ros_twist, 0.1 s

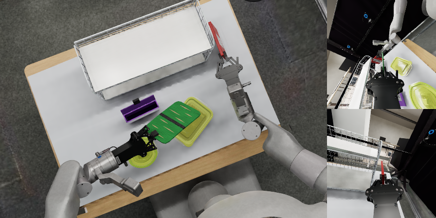R 458 -196 139, 100 -4 -2, -3 -96 29, 9. L 305 105 228, 14 -98 -17, -70 2 -71, 4. Camera 285 88 1378, 7 -3 -100, -38 -92 0

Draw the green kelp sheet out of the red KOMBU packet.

right_twist: {linear: {x: 0.003, y: 0.050, z: -0.048}, angular: {x: 0.00, y: 0.00, z: 0.00}}
right_gripper: {position: 0.000}
left_twist: {linear: {x: 0.005, y: 0.001, z: -0.001}, angular: {x: 0.00, y: 0.00, z: 0.00}}
left_gripper: {position: 0.000}
